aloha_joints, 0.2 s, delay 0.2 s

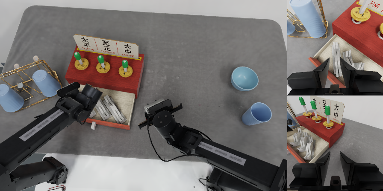R joints 57 73 37 3 26 11, 272 -48 131, 76 36 -55, 47 -88 7, 30. L joints -28 76 47 -41 -32 -57, 280 249 94, 48 34 -81, 57 -82 -1, 30. Camera -1 -8 876, 38 0 -92, 5 -100 2
[-0.491, 1.334, 0.819, -0.720, -0.563, -0.999, 0.33, 0.990, 1.281, 0.637, 0.045, 0.455, 0.200, 0.33]

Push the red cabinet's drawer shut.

[-0.573, 1.013, 0.633, -0.739, -0.456, -0.747, 0.00, 0.991, 1.277, 0.639, 0.087, 0.486, 0.201, 0.34]
